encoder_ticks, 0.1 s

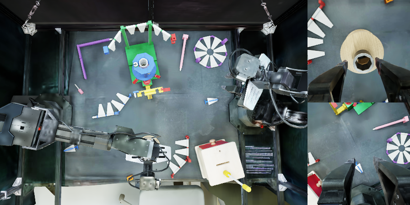R joints -22 -42 28 -1 72 3, 93 -241 301, 22 47 -85, 92 -40 1, 30. L joints -13 24 -15 -15 77 79, -155 9 149, -26 -1 -97, 1 100 -1, 47. Camera -20 6 857, 9 -2 -100, -1 -100 2
1796,1574,2362,2032,2869,2079,30,1905,2321,1878,1881,2929,2948,47

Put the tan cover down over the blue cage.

1796,1574,2362,2032,2869,2079,30,1902,2324,1895,1881,2919,2949,48
